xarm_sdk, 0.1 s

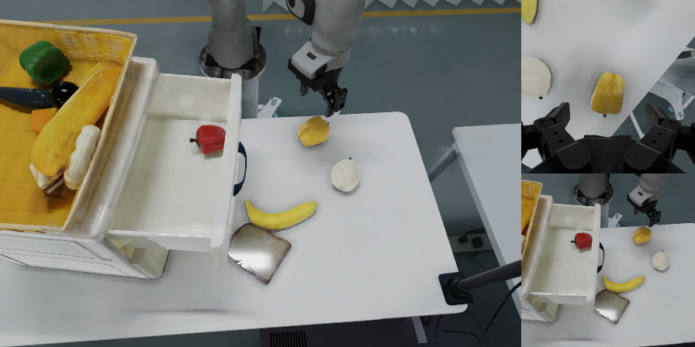R 320 280 177, 3 -2 -100, -70 -71 0, 85. Camera 909 195 865, -47 -5 -88, -11 99 1
arm.set_servo_cartesian([319.6, 280.2, 177.1, -179.7, -1.8, -44.6])
arm.set_gripper_position(849)

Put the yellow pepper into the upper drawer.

arm.set_servo_cartesian([307.4, 295.7, 122.7, -180.2, 0.0, -43.4])
arm.set_gripper_position(850)
